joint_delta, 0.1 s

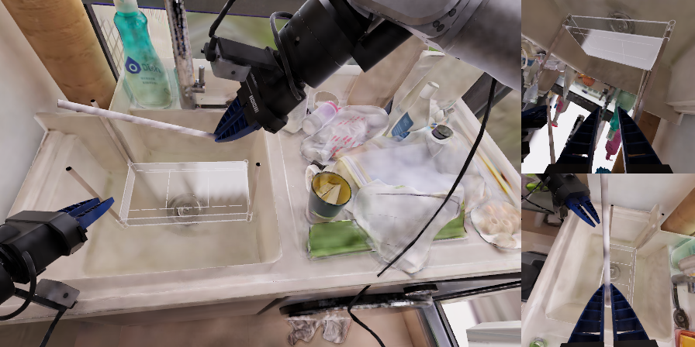R joints -83 -54 62 -85 63 -67 31, 405 6 178, -10 63 -77, 98 21 5, 8. L joints 34 53 2 -142 -136 -24 65, 328 214 95, 77 -42 -47, 22 88 -42, 29. Camera 115 7 507, 53 -15 -83, -10 -99 12

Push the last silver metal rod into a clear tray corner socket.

R546595488625492536390492 L433438451527507554496502
